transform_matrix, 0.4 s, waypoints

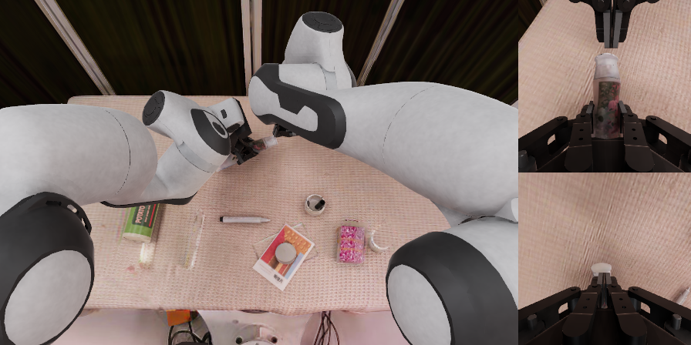R 635 -33 118, -7 17 -98, -93 -36 1, 1. L 611 37 66, 21 -52 -83, -93 -38 1, 24. Camera 212 0 838, 39 1 -92, 4 -100 0
right matrix: 0.350 -0.934 -0.074 0.635 -0.919 -0.357 0.165 -0.033 -0.181 0.010 -0.983 0.118; gripper: 0.001
left matrix: 0.314 -0.927 0.206 0.611 -0.764 -0.375 -0.524 0.037 0.563 0.007 -0.826 0.066; gripper: 0.024

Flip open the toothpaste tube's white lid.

right matrix: 0.342 -0.938 -0.059 0.637 -0.923 -0.347 0.166 -0.027 -0.176 -0.003 -0.984 0.097; gripper: 0.000
left matrix: 0.313 -0.927 0.206 0.611 -0.765 -0.375 -0.524 0.037 0.563 0.007 -0.826 0.066; gripper: 0.000
